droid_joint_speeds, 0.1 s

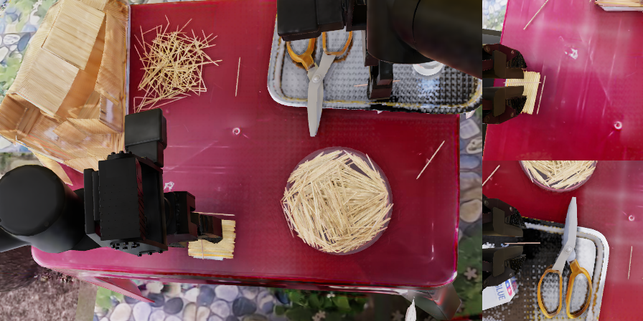R joints -84 -24 116 -70 -35 28 45, 512 -133 37, -1 16 -99, 100 10 0, 15. L joints -50 47 -89 -114 134 6 74, 280 112 17, 1 0 -100, 17 -99 0, 11. Camera 151 -197 875, 26 27 -93, 8 -96 -26

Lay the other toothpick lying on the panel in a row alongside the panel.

[0.00, 0.00, 0.00, 0.00, 0.00, 0.00, 0.00, 0.83, -0.01, 0.01, -0.01, -0.01, -0.01, 0.00, -0.01, 1.00]
